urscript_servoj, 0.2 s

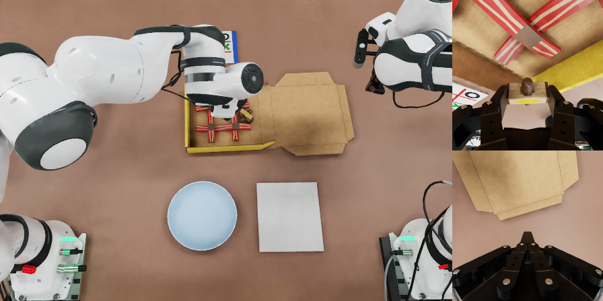R joints 2 -11 19 -148 4 138 -59, 410 -377 175, 2 -1 -100, 97 -24 2, 0. L joints -55 38 1 -102 43 123 49, 475 115 60, 40 44 -81, -74 67 0, 52. Camera -108 16 1032, 36 1 -93, 0 -100 -1
servoj([0.0288, -0.1841, 0.3242, -2.5748, 0.0733, 2.4056, -1.0329]) # right
rq_move(255) # right
servoj([-0.9562, 0.6596, 0.0218, -1.7837, 0.7497, 2.1541, 0.8633]) # left
rq_move(104) # left

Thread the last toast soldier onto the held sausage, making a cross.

servoj([0.0283, -0.1818, 0.3244, -2.5684, 0.0718, 2.4013, -1.0315]) # right
servoj([-0.9562, 0.6576, 0.0205, -1.7851, 0.7409, 2.1521, 0.8649]) # left
rq_move(222) # left
